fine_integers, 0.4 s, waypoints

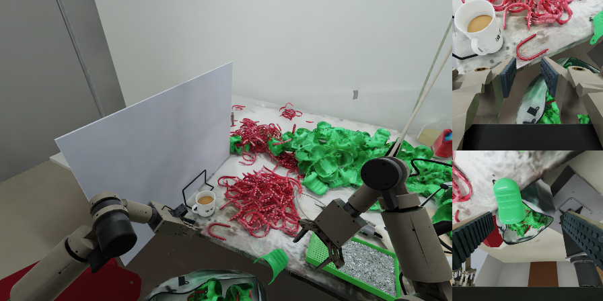R 483 -216 115, -9 43 -90, -86 -49 -14, 76. L 583 104 105, 40 -47 -79, -76 -65 0, 31. Base. Head 0 36. Camera 165 -2 695, 82 1 -58, 0 -100 -1
48348,-21576,11549,-24199,13538,4223,7560,58270,10442,10529,24860,-11530,8533,3073,0,0,0,-2,6270

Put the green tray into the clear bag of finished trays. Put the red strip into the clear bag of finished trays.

48351,-21589,11535,-24191,13522,4220,7560,58290,10446,10557,24864,-11518,8536,3023,901,26,21,0,6271
